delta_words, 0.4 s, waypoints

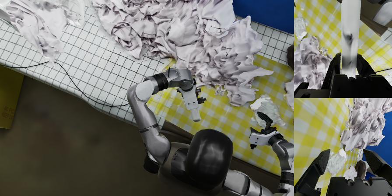R 452 1044 130, -31 63 71, 7 -73 68, 82. L 188 1036 228, 31 93 -22, -94 26 -21, 31. Camera 1154, 0 98 22, 100 0 0

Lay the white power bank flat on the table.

R right 0 tipaway 0 open 1 L left 25 down 33 away 4 tipaway 1 cw 22 tipright 15 close 31
